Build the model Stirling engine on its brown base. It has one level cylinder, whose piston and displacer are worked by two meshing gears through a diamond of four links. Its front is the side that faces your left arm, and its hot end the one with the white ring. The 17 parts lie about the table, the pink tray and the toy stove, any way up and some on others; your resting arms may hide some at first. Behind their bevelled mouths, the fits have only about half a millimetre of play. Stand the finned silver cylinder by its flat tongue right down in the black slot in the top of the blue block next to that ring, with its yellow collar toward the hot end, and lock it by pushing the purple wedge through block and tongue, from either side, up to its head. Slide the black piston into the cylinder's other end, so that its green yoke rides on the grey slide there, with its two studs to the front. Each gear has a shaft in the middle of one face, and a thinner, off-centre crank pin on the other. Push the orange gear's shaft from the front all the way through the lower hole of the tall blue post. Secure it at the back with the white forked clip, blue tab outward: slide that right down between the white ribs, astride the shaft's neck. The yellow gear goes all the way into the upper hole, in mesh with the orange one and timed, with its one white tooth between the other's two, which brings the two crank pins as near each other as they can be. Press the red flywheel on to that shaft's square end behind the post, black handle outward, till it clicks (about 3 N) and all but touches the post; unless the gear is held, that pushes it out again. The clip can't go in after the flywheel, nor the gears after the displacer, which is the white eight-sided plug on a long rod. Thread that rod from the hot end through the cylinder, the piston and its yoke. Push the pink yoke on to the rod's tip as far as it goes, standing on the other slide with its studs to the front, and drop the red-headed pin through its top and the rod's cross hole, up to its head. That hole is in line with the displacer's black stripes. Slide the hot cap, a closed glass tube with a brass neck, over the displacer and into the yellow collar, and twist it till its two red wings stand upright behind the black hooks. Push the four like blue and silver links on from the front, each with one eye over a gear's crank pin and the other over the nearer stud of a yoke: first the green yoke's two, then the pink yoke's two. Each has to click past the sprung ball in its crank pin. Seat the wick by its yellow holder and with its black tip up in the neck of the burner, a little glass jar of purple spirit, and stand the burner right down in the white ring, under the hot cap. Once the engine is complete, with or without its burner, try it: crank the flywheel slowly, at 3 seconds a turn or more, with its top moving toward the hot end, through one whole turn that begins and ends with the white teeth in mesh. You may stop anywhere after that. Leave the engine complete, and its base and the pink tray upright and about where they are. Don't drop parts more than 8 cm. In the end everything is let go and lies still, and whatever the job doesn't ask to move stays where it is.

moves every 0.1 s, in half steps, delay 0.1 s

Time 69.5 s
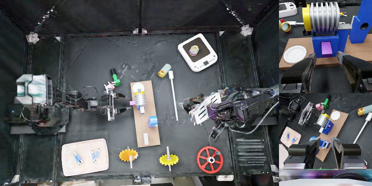C576 R543693287437573524571542557021 L492747297596525511511499401037

L474494498
L474492498
L476492498
L478492499
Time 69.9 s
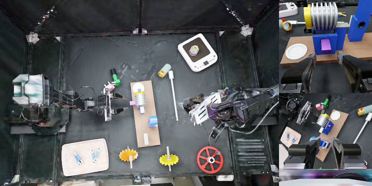C576 R543693287437573524571542557021 L488746297596525511511499401037

L478496501
L478496501
L484496501
L490496501
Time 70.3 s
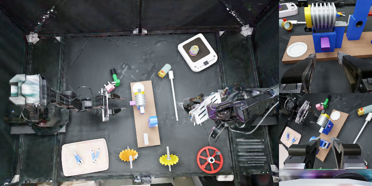C576 R543693287437573524571542557021 L486745296596524510511499401037

L492498501
L492498503
L494500502
L492502503
L496500502
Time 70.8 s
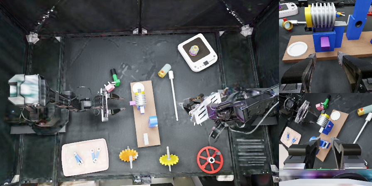C576 R543693287437573524571542557021 L485745296596525510511499401037

L498498502
hold
hold
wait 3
R497506518496510496534 L489474489500504494517
